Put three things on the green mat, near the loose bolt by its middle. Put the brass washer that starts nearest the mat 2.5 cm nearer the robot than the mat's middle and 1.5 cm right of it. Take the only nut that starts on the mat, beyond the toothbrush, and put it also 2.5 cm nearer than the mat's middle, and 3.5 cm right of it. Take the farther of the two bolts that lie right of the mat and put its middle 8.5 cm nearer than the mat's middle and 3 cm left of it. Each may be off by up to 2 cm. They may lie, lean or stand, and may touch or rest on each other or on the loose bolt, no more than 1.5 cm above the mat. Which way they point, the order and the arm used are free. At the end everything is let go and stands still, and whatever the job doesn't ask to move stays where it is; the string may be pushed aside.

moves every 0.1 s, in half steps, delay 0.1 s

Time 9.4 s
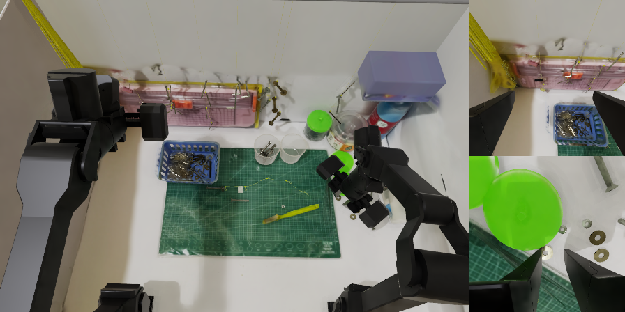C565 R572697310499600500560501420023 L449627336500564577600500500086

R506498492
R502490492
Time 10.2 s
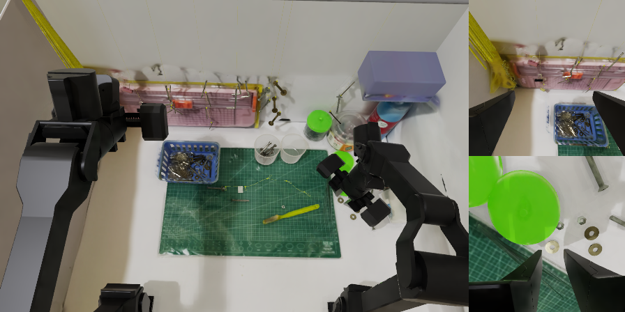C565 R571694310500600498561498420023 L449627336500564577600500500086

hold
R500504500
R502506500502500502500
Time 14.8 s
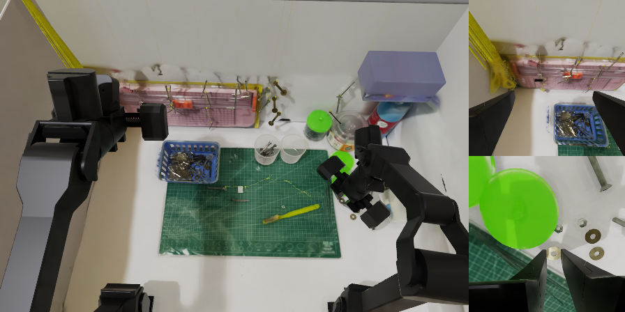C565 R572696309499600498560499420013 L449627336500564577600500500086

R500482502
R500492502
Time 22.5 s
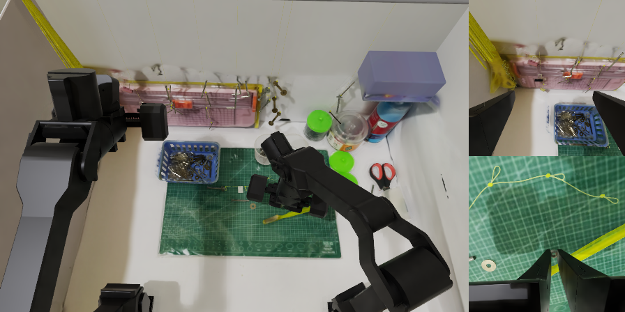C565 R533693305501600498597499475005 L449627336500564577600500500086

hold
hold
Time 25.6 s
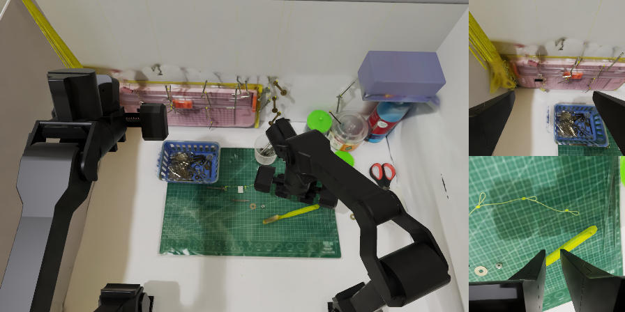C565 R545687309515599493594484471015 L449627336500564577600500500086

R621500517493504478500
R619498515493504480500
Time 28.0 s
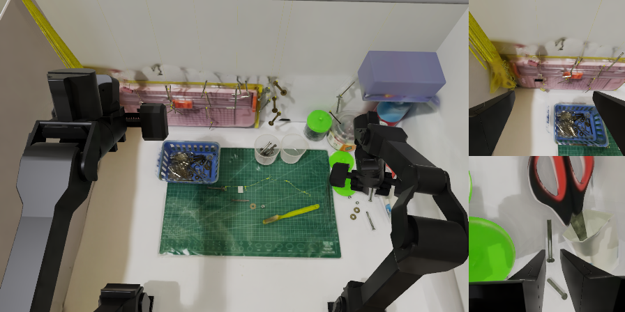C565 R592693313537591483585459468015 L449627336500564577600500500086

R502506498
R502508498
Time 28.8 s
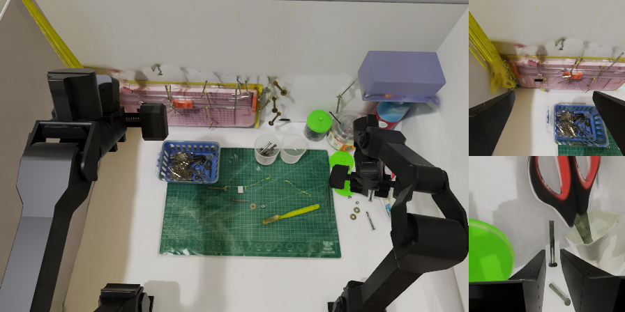C565 R593696313538591484585459467015 L449627336500564577600500500086

R500500500
R500500502
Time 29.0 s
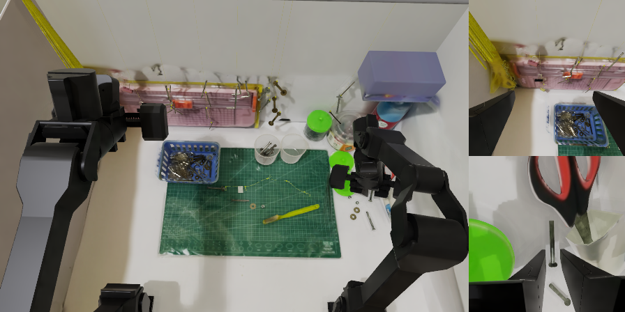C565 R593696313538591483585459467015 L449627336500564577600500500086

hold
R500504500
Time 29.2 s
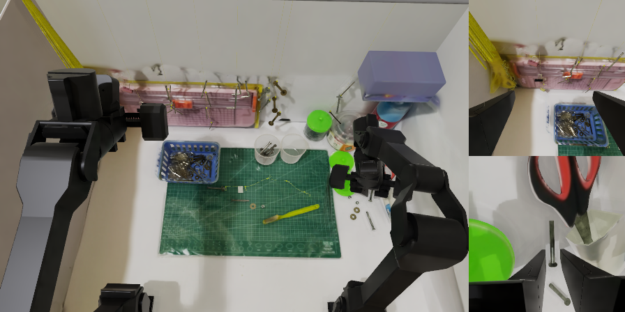C565 R593696313538591483585459467015 L449627336500564577600500500086

R500508500
R500508500502500500485
R500506500502500500485
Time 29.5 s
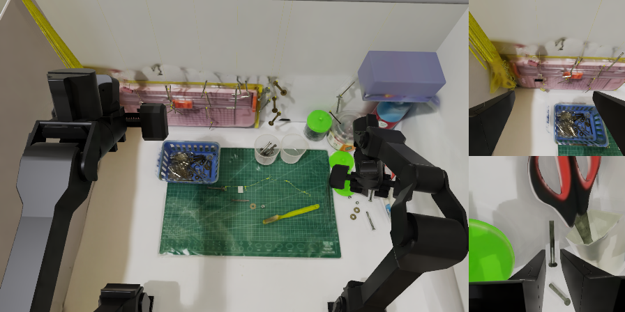C565 R592696313537591484585459467004 L449627336500564577600500500086

R500504498
hold
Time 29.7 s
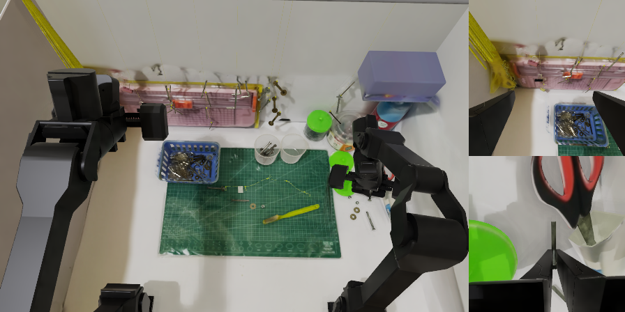C565 R592696313537591485585460467003 L449627336500564577600500500086

hold
hold
hold
R502504496
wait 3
R502502498
hold
R502496498
R502488498
R500480498
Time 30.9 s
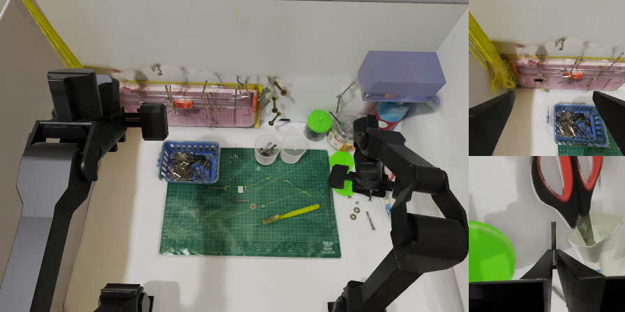C565 R593696313537591485585460466003 L449627336500564577600500500086

R500472500
R500482500
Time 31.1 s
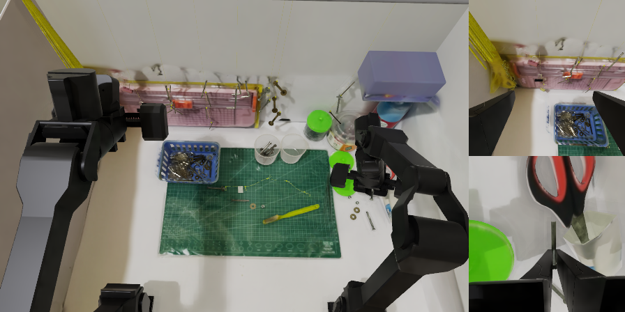C565 R593694313537591484585459466003 L449627336500564577600500500086

R500494500
hold
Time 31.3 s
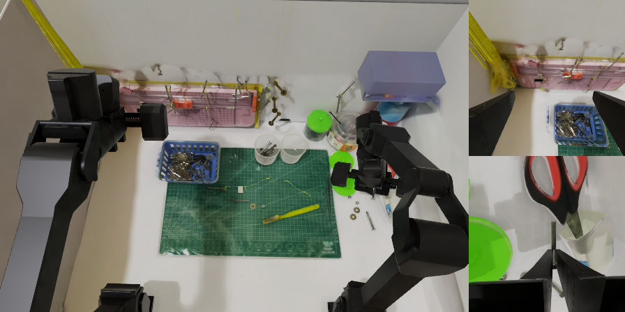C565 R593692313537591484585459467003 L449627336500564577600500500086

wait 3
R478484493
R455468487
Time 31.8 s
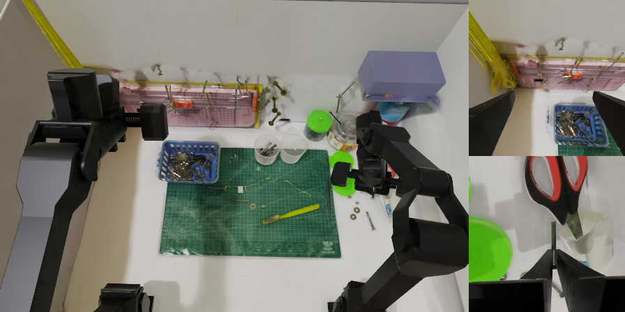C565 R592691313538591485585459467003 L449627336500564577600500500086

R422470477502500504498
R402480472505500510498
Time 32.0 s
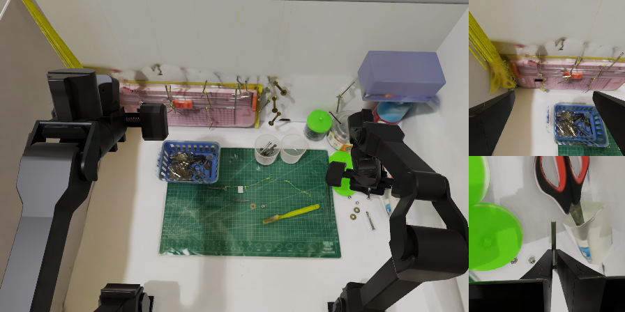C565 R587688311538591484585459467003 L449627336500564577600500500086

R386492469505500514498
R382498469505500516498
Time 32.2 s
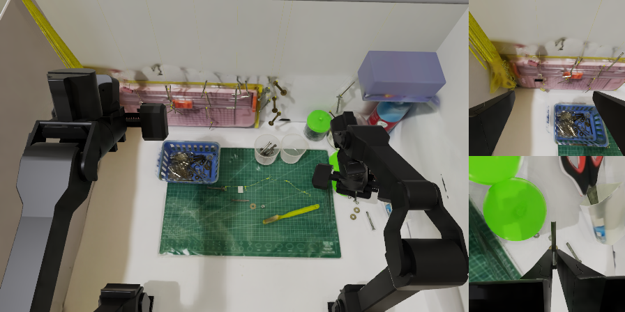C565 R576687309534593486587463466003 L449627336500564577600500500086

R380502465505500516498
R380502465505500516498
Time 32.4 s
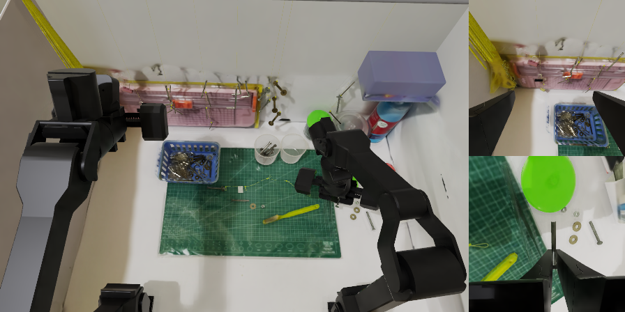C565 R561686304528595488589470466003 L449627336500564577600500500086

R380500467505502516498
R380500465505502518498
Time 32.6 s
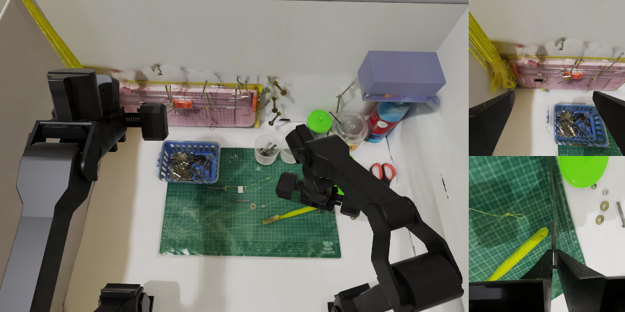C565 R552687302524597490590474465003 L449627336500564577600500500086

R380500465507500518498
R380500467507500516498
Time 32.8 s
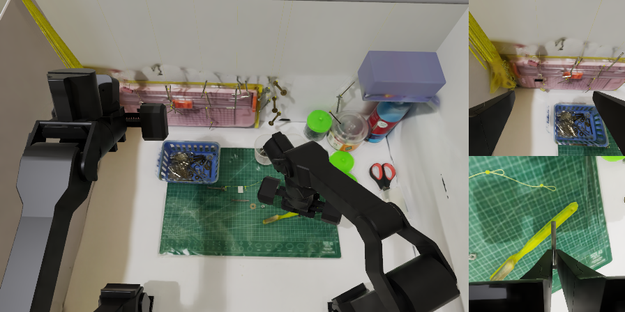C565 R540687299518598491591480465003 L449627336500564577600500500086

R380500467505500516498
R378500467505500516498
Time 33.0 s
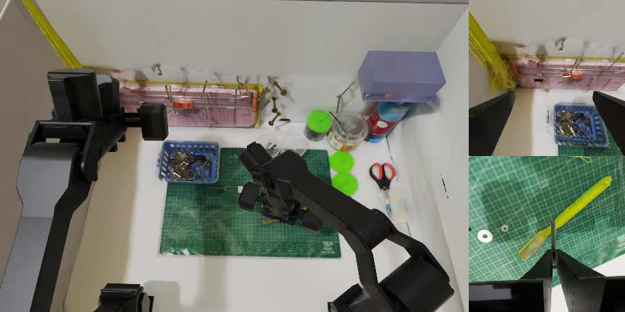C565 R528687295513599494592486464003 L449627336500564577600500500086

R386502469505500516498
R394504472505500514498
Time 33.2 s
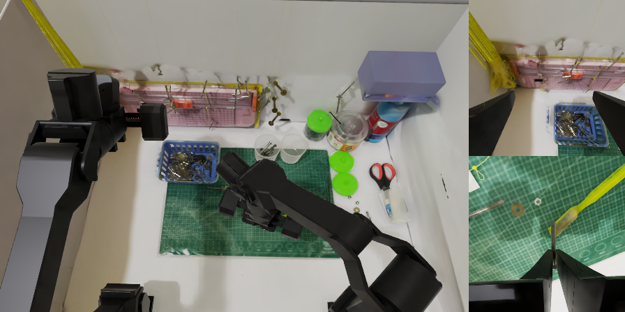C565 R513687291506600496593493464003 L449627336500564577600500500086

R429516482505502510498
R457528488502502506498
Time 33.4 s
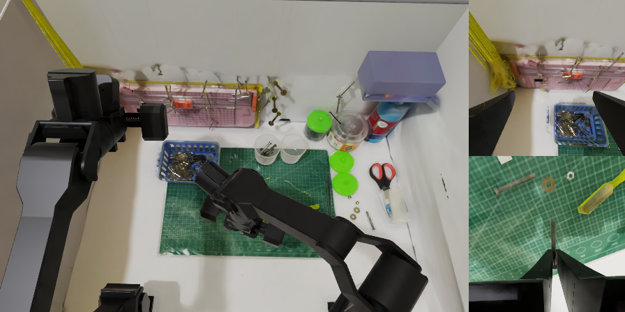C565 R504688289502600498593497464003 L449627336500564577600500500086

R486538495
R492540496
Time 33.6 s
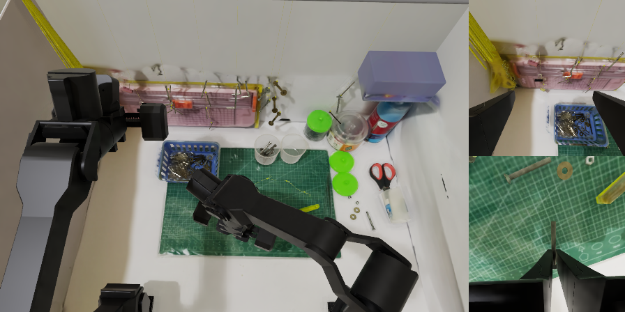C565 R502692288502600498593498464003 L449627336500564577600500500086

R500528498
R500514500
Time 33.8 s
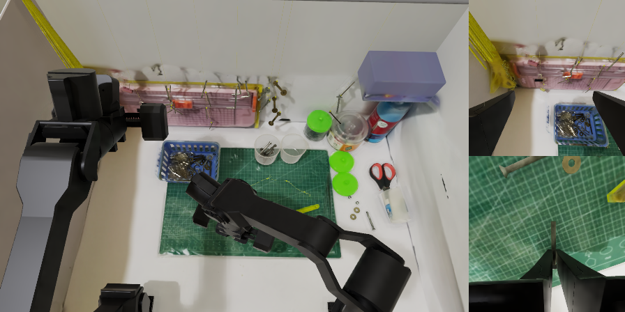C565 R502695288502600498593498464003 L449627336500564577600500500086

R500506500500500500514
R502502500500500500511
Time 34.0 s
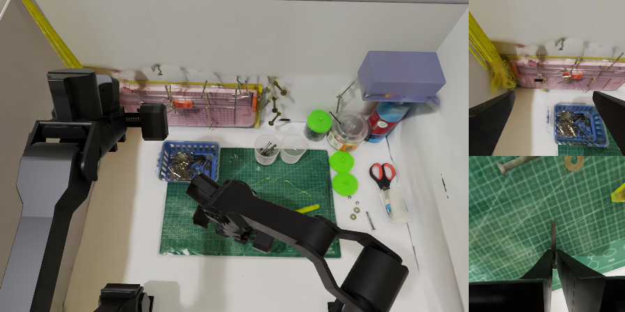C565 R502696288502600498593498464003 L449627336500564577600500500086

R502500500500500500509
R500500500500500500495
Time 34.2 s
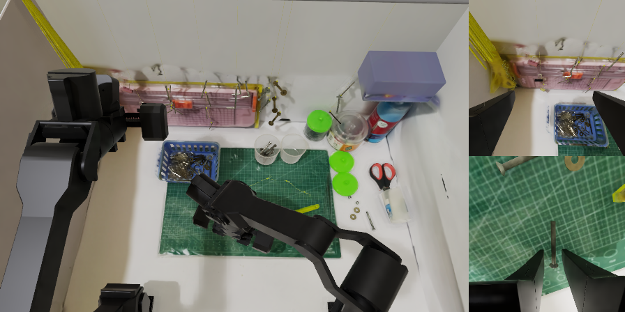C565 R502696288502600498593498464014 L449627336500564577600500500086

hold
hold
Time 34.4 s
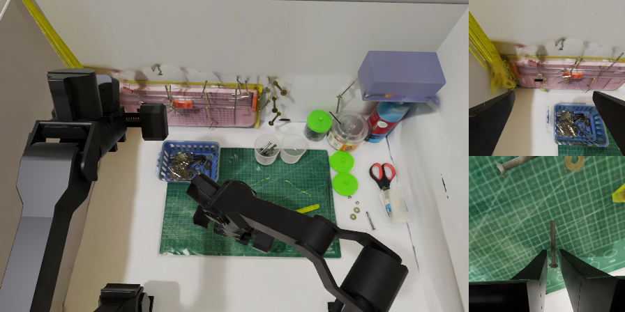C565 R502696288502600498593498464013 L449627336500564577600500500086

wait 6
R502474500
R504450500
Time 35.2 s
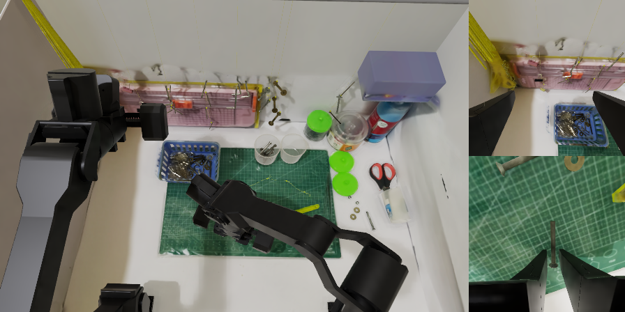C565 R502694289501600498593498464013 L449627336500564577600500500086

R524434505500498500509
R543432508500498500509
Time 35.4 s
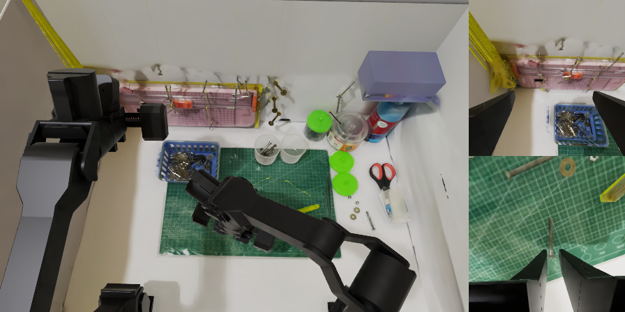C565 R504688288502600498593498464017 L449627336500564577600500500086

R575448514500496500514
R597464516500494500508
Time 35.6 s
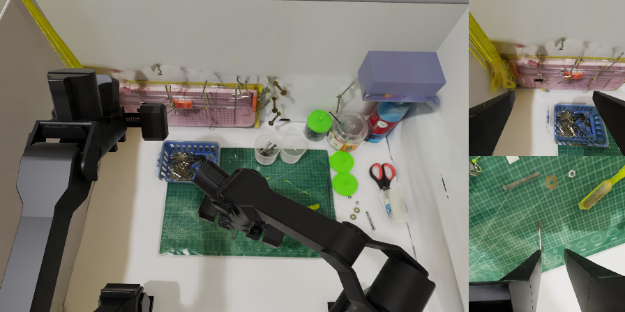C565 R508683289501600498593498464024 L449627336500564577600500500086

R609474520500494500516
R609474520500494500509
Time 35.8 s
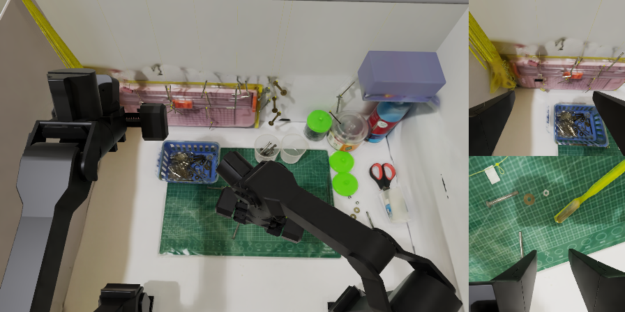C565 R518679291501600498594498466034 L449627336500564577600500500086

R611476519500494500515
R611476521502492502507
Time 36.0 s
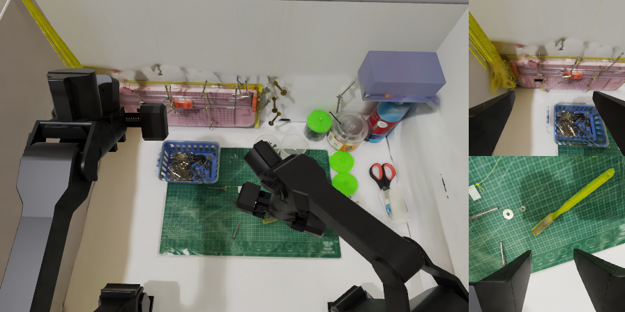C565 R529677293501600498595498468044 L449627336500564577600500500086

R611474519502492500515
R609474520500494500508
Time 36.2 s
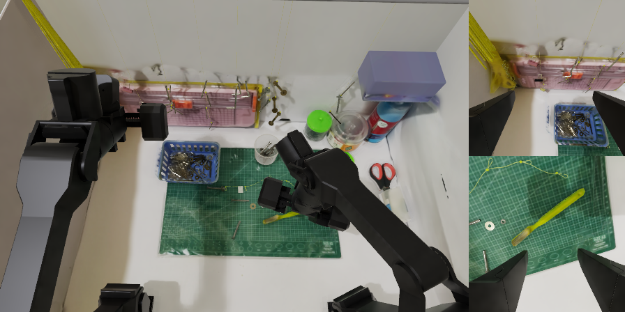C565 R541674296500600498595499470053 L449627336500564577600500500086

R565484510500496500506
R520494503
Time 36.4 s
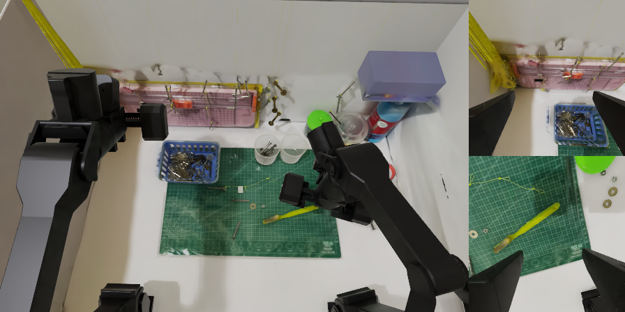C565 R551672297501600498596499472061 L449627336500564577600500500086

R498500500
hold
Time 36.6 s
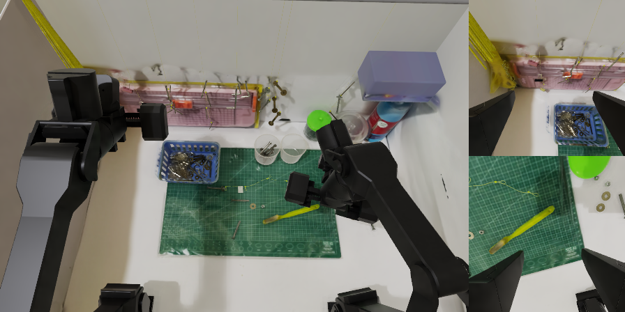C565 R552672298501600498596499473060 L449627336500564577600500500086

hold
hold
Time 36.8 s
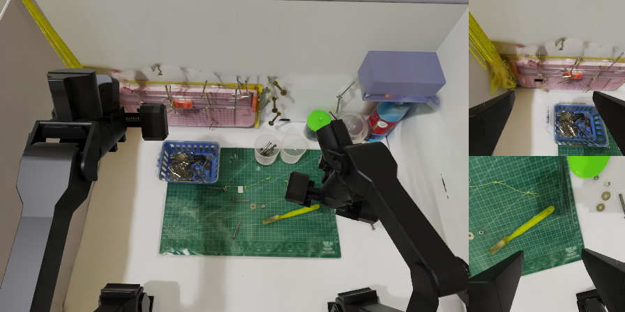C565 R552672298501600498596499473060 L449627336500564577600500500086

hold
hold
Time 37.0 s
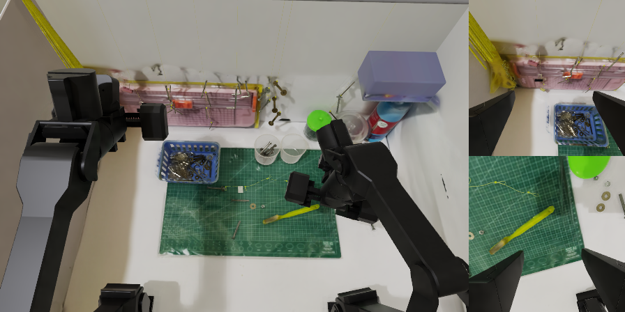C565 R552672298501600498596499473060 L449627336500564577600500500086

hold
hold
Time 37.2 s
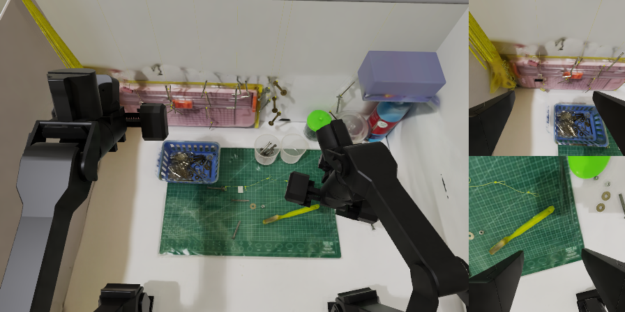C565 R552672298501600498596499473060 L449627336500564577600500500086

hold
hold
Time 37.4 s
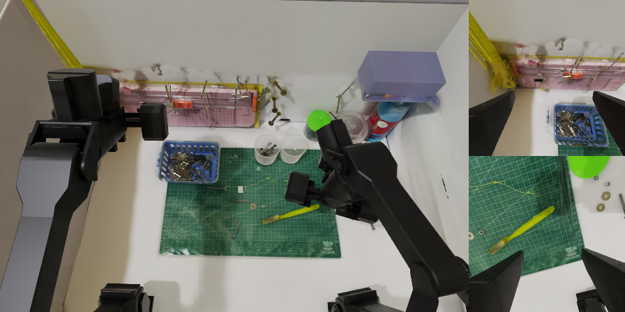C565 R552672298501600498596499473060 L449627336500564577600500500086

hold
hold
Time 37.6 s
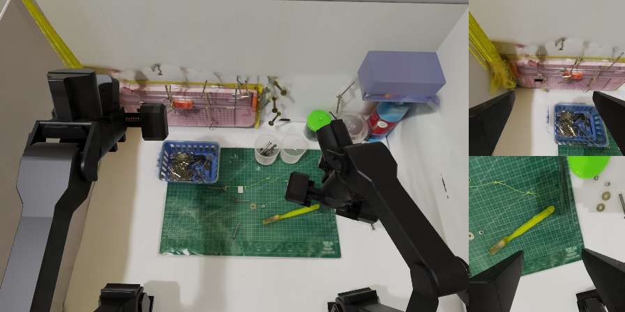C565 R552672298501600498596499473060 L449627336500564577600500500086

hold
hold
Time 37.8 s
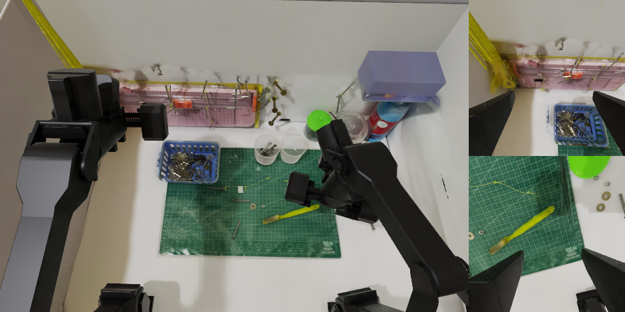C565 R552672298501600498596499473060 L449627336500564577600500500086

done
